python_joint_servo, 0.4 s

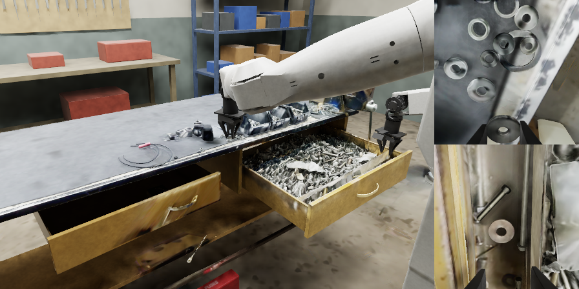R joints -1 -57 25 97 32 -19 73, 438 -417 -93, 0 0 -100, 100 1 0, 32. L joints 63 34 -74 -65 -9 49 76, 711 211 34, 0 -1 -100, -93 -37 0, 23. Camera -175 888 479, 75 -52 -40, -57 -82 0
right.servo_j([-0.016, -1.002, 0.429, 1.696, 0.550, -0.333, 1.279])
right.gripper.move(0.032)
left.servo_j([1.096, 0.592, -1.288, -1.128, -0.163, 0.861, 1.318])
left.gripper.move(0.023)

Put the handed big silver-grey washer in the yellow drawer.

right.servo_j([-0.015, -0.996, 0.435, 1.692, 0.552, -0.342, 1.281])
left.servo_j([1.102, 0.597, -1.287, -1.132, -0.166, 0.872, 1.317])
left.gripper.move(0.017)
